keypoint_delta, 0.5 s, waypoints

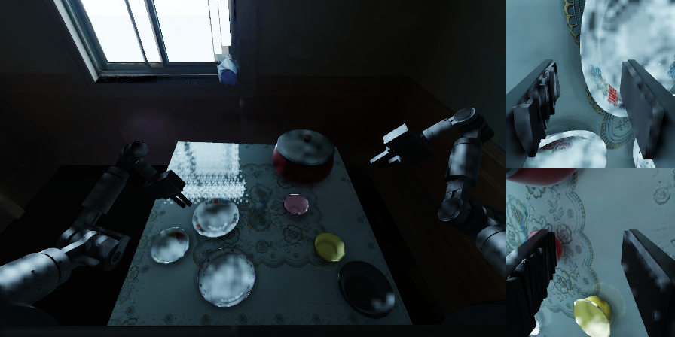R 512 613 654, -55 82 14, 80 57 -19, 35. L -287 770 563, 56 82 -14, 79 -58 -20, 34. Base. Camera 864, 0 70 71, 100 0 0

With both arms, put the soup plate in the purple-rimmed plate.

R324571502524521497521507494 L501500500497502500504497499 B500500500
